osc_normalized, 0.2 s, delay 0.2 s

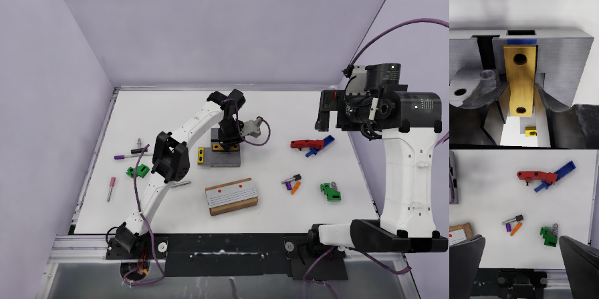R 277 -307 343, 63 -1 -78, 0 -100 1, 90. L 388 -10 52, -8 -29 -95, -100 -1 9, 32. Camera -109 13 853, 51 -1 -86, -1 -100 1

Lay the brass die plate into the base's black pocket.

[0.000, 0.000, 0.000, 0.000, 0.000, 0.000, -0.99, -0.005, 0.002, -0.008, -0.026, -0.037, 0.009, 1.00]
